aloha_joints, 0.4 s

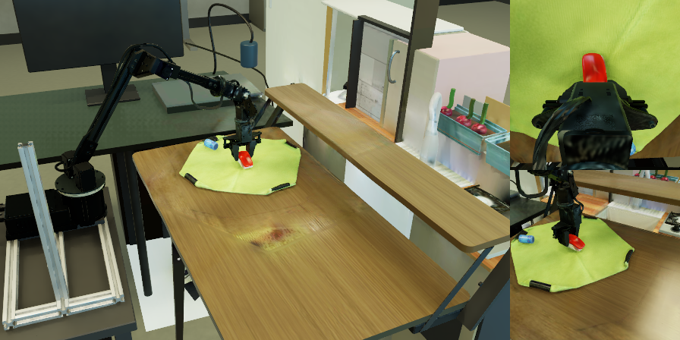R joints 18 35 -9 -1 61 109, 394 121 27, 0 0 -100, -100 2 0, 28. Camera 10 -995 637, 31 82 -49, 94 -35 -1
[0.306, 0.618, -0.160, -0.017, 1.069, 1.902, 0.53]

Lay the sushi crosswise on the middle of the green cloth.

[0.315, 0.617, -0.160, -0.018, 1.066, 1.913, 0.00]
